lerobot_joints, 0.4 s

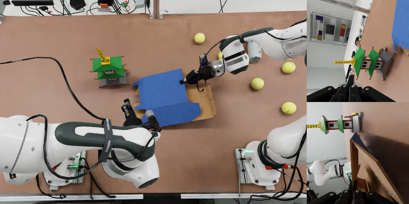R joints -10 31 31 -130 78 118 -60, 379 -129 122, -27 93 -25, -1 -26 -96, 4. L joints -72 -3 -26 -136 59 87 -57, 194 143 314, 90 28 -33, -27 -24 -93, 0. Camera -81 21 1039, 35 1 -94, 0 -100 -1
{"right_j1.pos": -10.4, "right_j2.pos": 31.1, "right_j3.pos": 31.5, "right_j4.pos": -130.3, "right_j5.pos": 78.0, "right_j6.pos": 117.5, "right_j7.pos": -60.1, "right_grip.pos": 4, "left_j1.pos": -71.8, "left_j2.pos": -2.7, "left_j3.pos": -25.6, "left_j4.pos": -135.9, "left_j5.pos": 59.1, "left_j6.pos": 87.3, "left_j7.pos": -56.8, "left_grip.pos": 0}

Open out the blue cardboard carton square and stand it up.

{"right_j1.pos": -10.5, "right_j2.pos": 31.4, "right_j3.pos": 31.5, "right_j4.pos": -129.8, "right_j5.pos": 77.9, "right_j6.pos": 117.5, "right_j7.pos": -60.3, "right_grip.pos": 0, "left_j1.pos": -71.8, "left_j2.pos": -2.7, "left_j3.pos": -25.6, "left_j4.pos": -135.9, "left_j5.pos": 59.1, "left_j6.pos": 87.3, "left_j7.pos": -56.8, "left_grip.pos": 0}
